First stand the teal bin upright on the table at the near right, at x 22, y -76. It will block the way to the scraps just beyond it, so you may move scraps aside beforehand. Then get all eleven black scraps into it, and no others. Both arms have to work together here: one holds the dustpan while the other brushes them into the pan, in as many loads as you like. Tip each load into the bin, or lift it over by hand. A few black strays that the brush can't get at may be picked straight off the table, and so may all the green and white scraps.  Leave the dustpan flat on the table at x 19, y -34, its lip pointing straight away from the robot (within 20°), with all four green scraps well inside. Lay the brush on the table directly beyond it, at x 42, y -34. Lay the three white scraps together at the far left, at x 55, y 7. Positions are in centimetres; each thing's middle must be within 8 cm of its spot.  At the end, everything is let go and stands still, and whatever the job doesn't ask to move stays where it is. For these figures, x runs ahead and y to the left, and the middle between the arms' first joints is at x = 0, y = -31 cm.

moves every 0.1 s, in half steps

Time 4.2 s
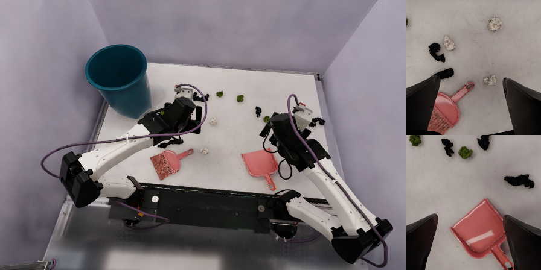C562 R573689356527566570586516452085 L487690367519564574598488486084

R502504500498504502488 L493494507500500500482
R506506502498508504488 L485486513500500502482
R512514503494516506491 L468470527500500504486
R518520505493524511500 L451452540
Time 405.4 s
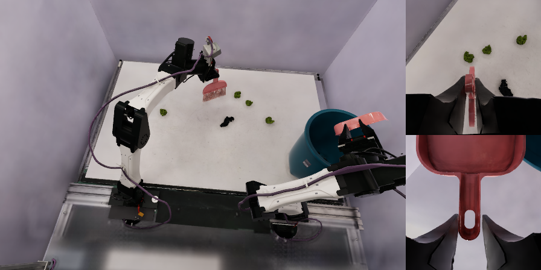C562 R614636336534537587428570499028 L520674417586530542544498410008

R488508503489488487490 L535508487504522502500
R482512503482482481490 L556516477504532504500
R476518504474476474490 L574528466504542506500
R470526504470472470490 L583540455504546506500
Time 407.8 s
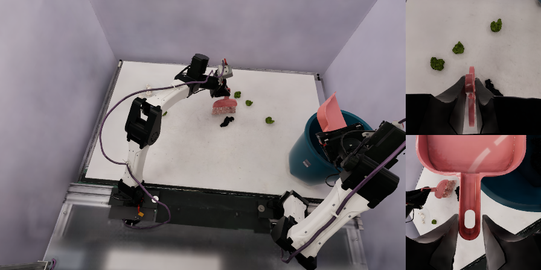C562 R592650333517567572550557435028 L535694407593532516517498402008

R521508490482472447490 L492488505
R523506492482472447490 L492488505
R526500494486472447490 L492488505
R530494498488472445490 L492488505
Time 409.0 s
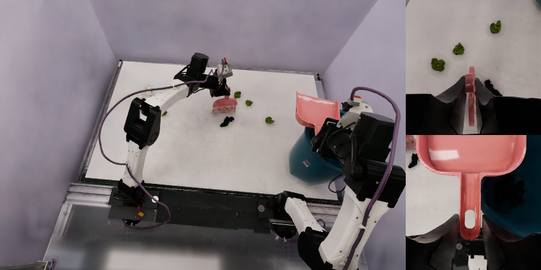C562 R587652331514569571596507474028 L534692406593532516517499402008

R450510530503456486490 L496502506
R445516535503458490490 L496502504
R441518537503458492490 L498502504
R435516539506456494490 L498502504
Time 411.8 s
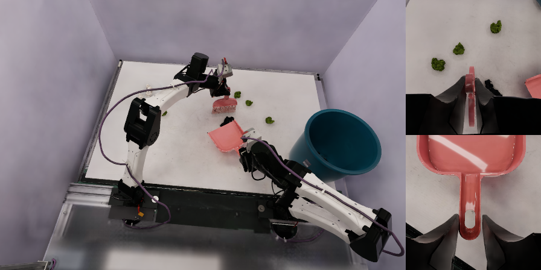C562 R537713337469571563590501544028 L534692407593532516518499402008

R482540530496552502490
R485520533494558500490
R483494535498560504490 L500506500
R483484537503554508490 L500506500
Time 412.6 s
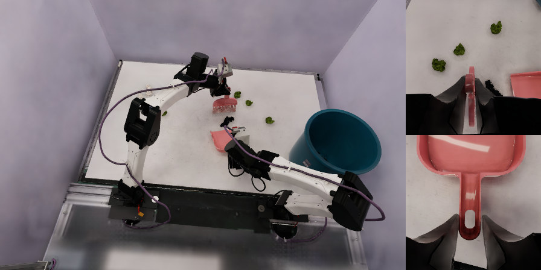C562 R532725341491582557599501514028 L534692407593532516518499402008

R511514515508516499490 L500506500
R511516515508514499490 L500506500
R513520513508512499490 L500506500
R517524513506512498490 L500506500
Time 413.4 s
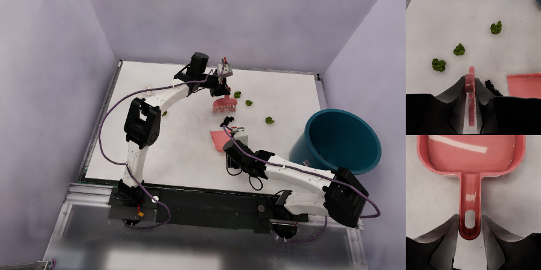C562 R531728343491581557599502512028 L534692407593532516518499402008

R518516505506508498490 L500504500
R518516503506508496490 L500506500
R520516500504508496490 L500504500
R520514500504508496490 L500504500
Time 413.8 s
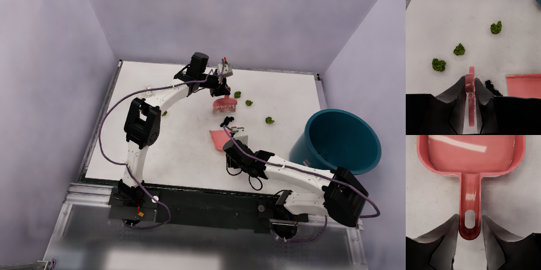C562 R531728344490581558599503512028 L534692407593532516518499402008

R520514500504508496490 L500504500
R520514500504508496490 L500504500
R520514500504508496490 L500504500
R520514500504508496490 L500504500
R520512500504508494490 L500504500
R518508501502508494490 L500504500
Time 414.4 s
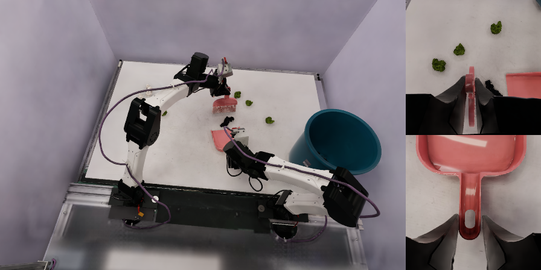C562 R532730344492581559599502511028 L534692407593532516518499402008

R514504499502506496490 L500504500
R510502499502504496490
R512502499 L500504500
R510502499 L500504500
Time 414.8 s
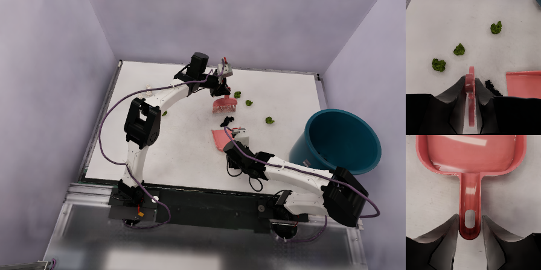C562 R533730344492580559599502510028 L534692407593532516518499402008

R510502499 L500504500
R508502499 L500504500
R508502499
R508502499
R508502499 L500504500
R508502499
R508502499
R508502499
R508500499
R506500500
R506500500
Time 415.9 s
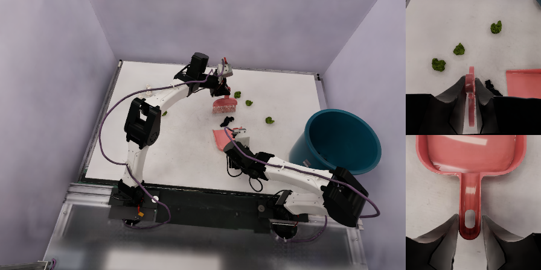C562 R533730344494580559600501509028 L534692407593532516518499402008

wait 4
L499504492
L501508486
L503510466
L506500451
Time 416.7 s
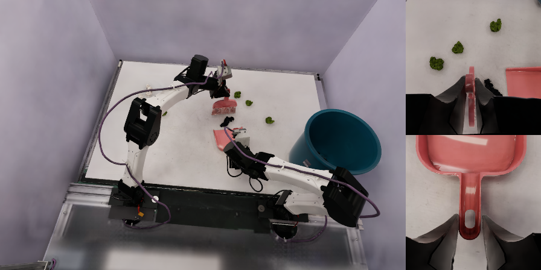C562 R534730344495580559600500508028 L534694406594531516518499402008

L507498431
L513500413
L517498408494500504500
L515498413492500505500
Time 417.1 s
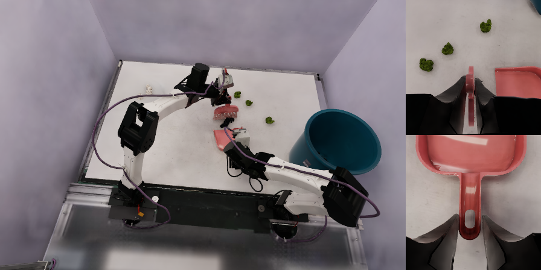C562 R534730344495580559600500508028 L536694395594531517517502401008

L508498425492498505500
L503498436494496502500
L500492444494496502500
L500488450
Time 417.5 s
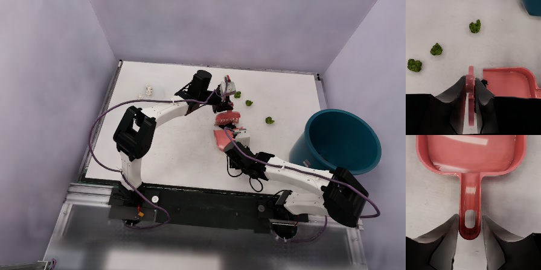C562 R534730344495580559600500508028 L537694388594531517518502402008

L498480456496498500500
L497472460
L497466460500498498500
L499462460
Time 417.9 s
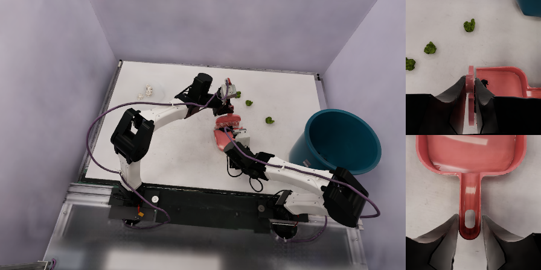C562 R534730344495580559600500508028 L537694384593532517518500402008

L499460462
L501460464504500496500
L498456474496504496500
L496452478488506499500
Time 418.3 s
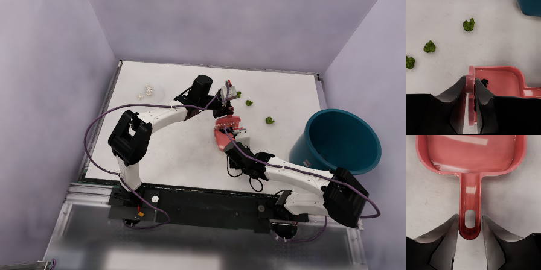C562 R534730344495580559600500508028 L537694382593533519520502402008

R498488498504500502490 L496432494484508499500
R498478498510500501490 L493412509482508499500
R500464496520502502490 L488414529486510499500
R500454494530502504490 L482434554490506501500
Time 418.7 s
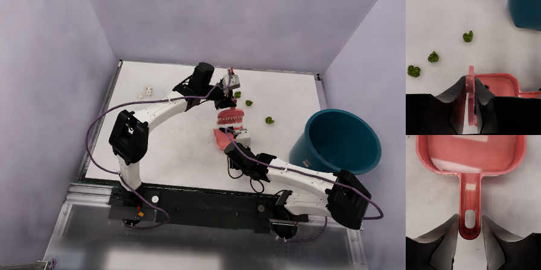C562 R534727343493577563600501509028 L538680385594531516517498401008

R502464494526502504490 L479472542490504505500
R506472500532504503490 L469490545494502506500
R506478506538506503490 L463492545498500504500
R502484506534506503490 L469480543
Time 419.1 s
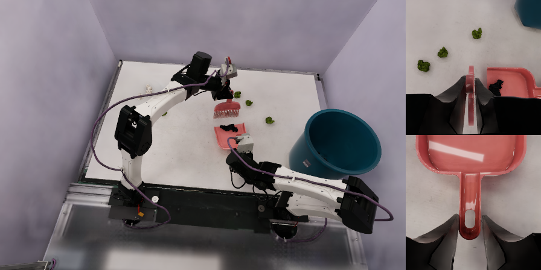C562 R535724342492570571599500511028 L535680393593534516519495402008

R497478512539506507490 L454472554506494498500
R492474521541508513490 L444474555506492498500
R491476519539508513490 L448476546506492498500
R491476519539506511490 L442474553506490498500
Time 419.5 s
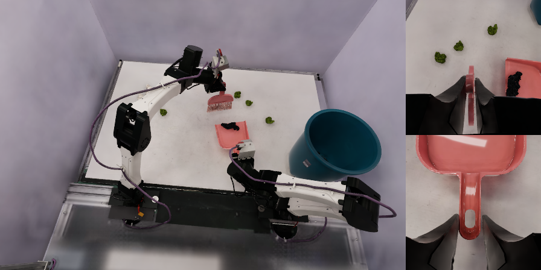C562 R535723342492557582599499510028 L527679403591534524526496404008

R490470523539506511490 L438476555506488498500
R490472521533504509490 L451478542506490498500
R491468519529502508490 L459478535506492498500
R491464517525502506490 L468478529506494498500
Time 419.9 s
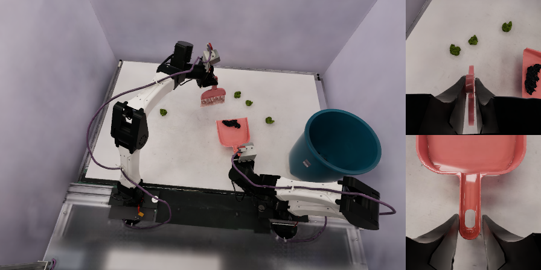C562 R535721344491546589600501509028 L519678410589534530533496406008

R501450514518496505490 L481476518506496498500
R509434513514490503490 L487474513508498497500
R519416515512486503490 L493476511506498498500
R525412512508480497490 L495476508508500497500
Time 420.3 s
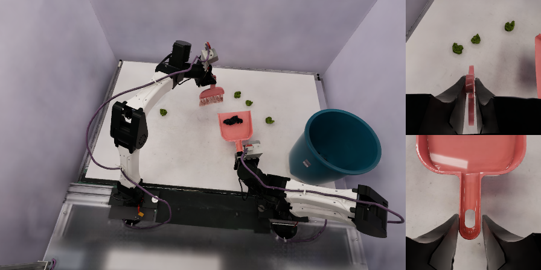C562 R537710346487537592599507511028 L518678411589534531534496406008

R521432506503478490490 L495476508508500497500
R514430505501474488490 L495476508508500497500
R508420505501470490490 L495474508508500497500
R504418504501470492490 L495476508508500497500
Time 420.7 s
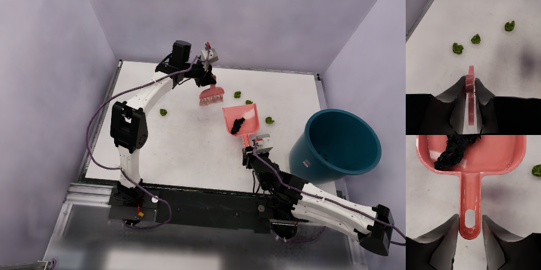C562 R542700348482536592598505517028 L518678411589534531534496406008

R504412502504468494490 L495476508506500498500
R502408500504464494490 L496478506506500498500
R500412500504466494490 L496478506506500498500
R500410502504466494490 L496480504
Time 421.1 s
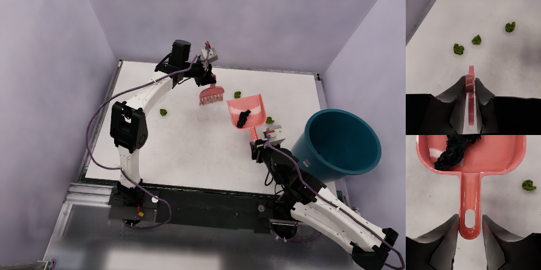C562 R547688349476535591597504524028 L517678412589534532534497406008

R496406498506462496490 L496482504
R494414496506464498490 L496482504
R494412496508466499490 L496482504
R485418493508464499490 L496482504
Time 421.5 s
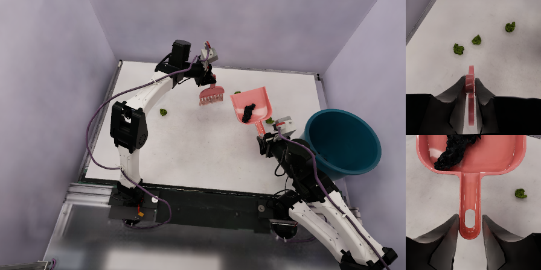C562 R551679350470535589595503531028 L517678412589534532534497406008

R481432493508468499490 L496482504
R480444496508474499490 L496482504
R475476494502476498490 L496484504
R477496492496480496490 L498488502
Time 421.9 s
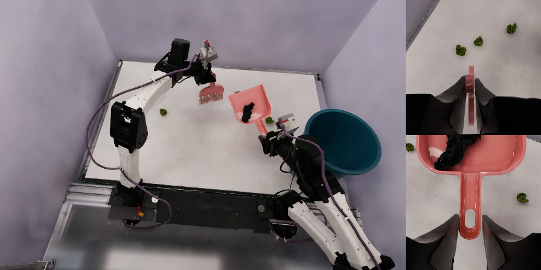C562 R550676348464537586593503537028 L517676413589533533535498406008

R481506493494484494490 L500494498
R486506497494488494490 L502496496
R486506499496490494490 L502498496
R486504499498490496490 L502498496
